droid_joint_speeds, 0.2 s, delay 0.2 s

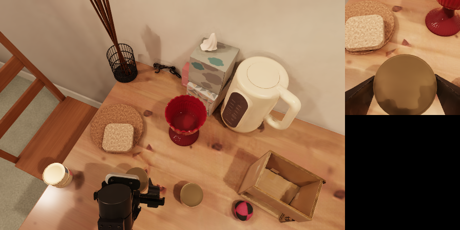R joints 20 88 55 -13 3 3, 390 137 144, 68 20 -71, 28 -96 0, 68. Camera 313 -6 784, 42 17 -89, 37 -93 -1

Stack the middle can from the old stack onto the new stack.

[-0.70, 0.20, 0.01, 0.19, -0.15, -0.17, 0.39]
